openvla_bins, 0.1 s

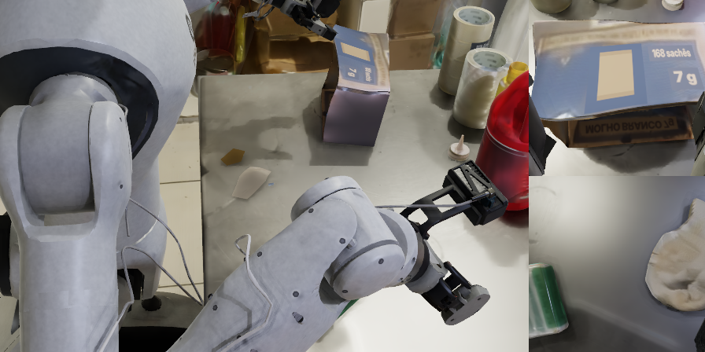R 227 116 801, 61 22 76, 44 70 -56, 120. L 141 -312 1294, 89 40 23, -12 68 -72, 94. Camera 874, 0 -74 -68

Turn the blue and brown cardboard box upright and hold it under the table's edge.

120 124 142 130 118 131 255 119 133 142 128 133 119 150
